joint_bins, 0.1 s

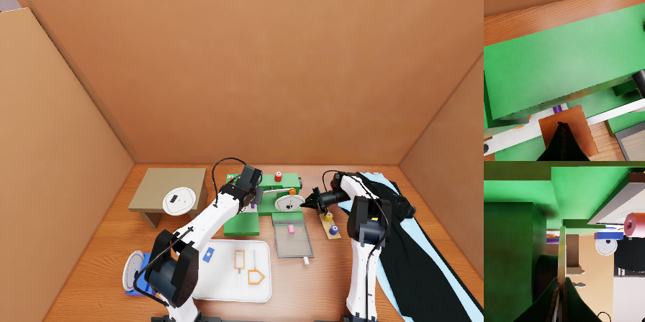R joints -9 144 115 -87 -62 63, 432 -178 107, -3 91 -42, -100 -4 -1, 5. L joints -28 102 83 -32 -7 -8, 430 43 203, 62 -20 -76, -30 -95 0, 0. Camera -41 52 863, 70 5 -71, 3 -100 -3

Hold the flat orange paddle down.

128 128 128 127 128 128 0 128 128 128 128 128 128 0
